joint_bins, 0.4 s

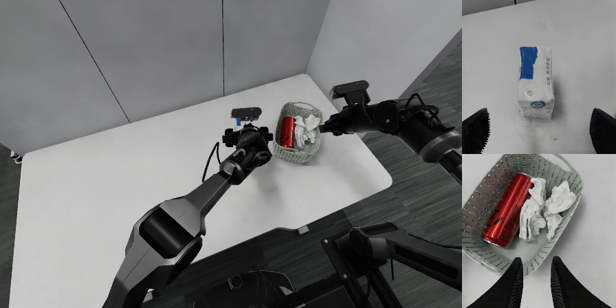R joints -10 65 -48 1 42 -7, 294 -359 222, 55 -10 -83, -9 -99 5, 21. L joints -59 136 -116 44 46 -61, 404 -146 134, 67 -21 -71, -29 -96 0, 79. Camera 33 39 717, 47 -17 -87, -35 -94 0

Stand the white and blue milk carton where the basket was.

128 128 128 128 128 128 53 138 166 80 117 131 145 204
